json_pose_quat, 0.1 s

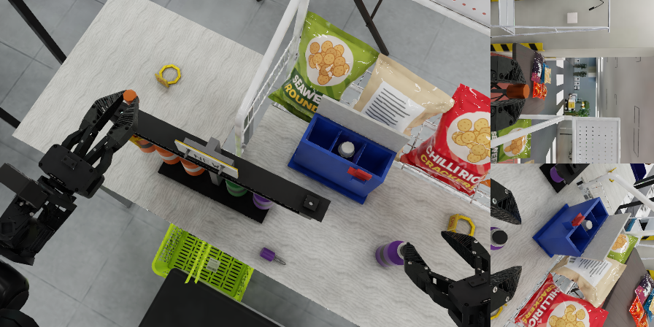R 416 -205 209, 51 49 -71, 70 -71 1, 61. L 380 328 297, 99 -11 2, -11 -99 0, 19. Camera 208 27 975, 23 12 -96, 46 -89 0
{"right": {"position": [0.416, -0.205, 0.209], "rotation": [0.141, -0.856, -0.350, -0.354], "gripper": 0.061}, "left": {"position": [0.380, 0.328, 0.297], "rotation": [0.039, 0.701, -0.037, 0.711], "gripper": 0.019}}

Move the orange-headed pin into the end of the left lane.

{"right": {"position": [0.416, -0.206, 0.209], "gripper": 0.062}, "left": {"position": [0.377, 0.368, 0.272], "rotation": [0.011, 0.708, -0.007, 0.707], "gripper": 0.008}}
